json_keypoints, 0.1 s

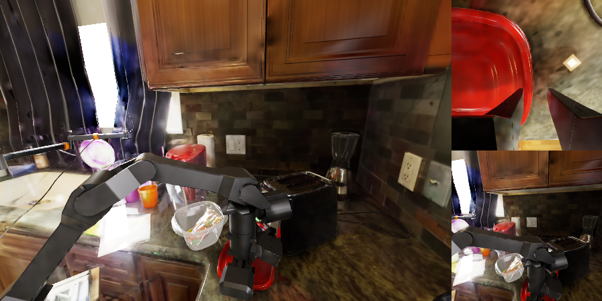R 427 -126 41, 0 0 -100, -72 -69 0, 23. Camera 223 -399 449, 51 82 -26, 85 -53 -3
{"arm": {"points": [426.9, -126.5, 160.8, 442.7, -111.4, 40.8, 411.5, -141.4, 40.7]}}

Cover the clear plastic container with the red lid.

{"arm": {"points": [427.9, -122.3, 161.5, 444.1, -107.5, 41.5, 412.4, -137.6, 41.5]}}
